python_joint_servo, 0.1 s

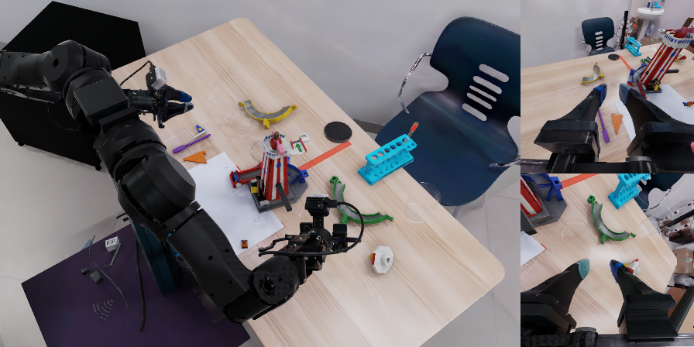R joints 27 60 -64 77 34 8 -3, 343 -235 111, 67 30 -68, 64 -69 33, 33. L joints 51 -53 -2 107 -39 -2 -23, 236 215 202, 90 -34 -27, -35 -94 0, 20. Camera -98 -572 1094, 33 47 -82, 83 -56 1
right.servo_j([0.479, 1.050, -1.115, 1.339, 0.595, 0.133, -0.054])
right.gripper.move(0.033)
left.servo_j([0.888, -0.922, -0.033, 1.873, -0.680, -0.040, -0.402])
left.gripper.move(0.020)

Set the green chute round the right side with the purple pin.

right.servo_j([0.448, 1.040, -1.106, 1.320, 0.596, -0.012, -0.104])
right.gripper.move(0.034)
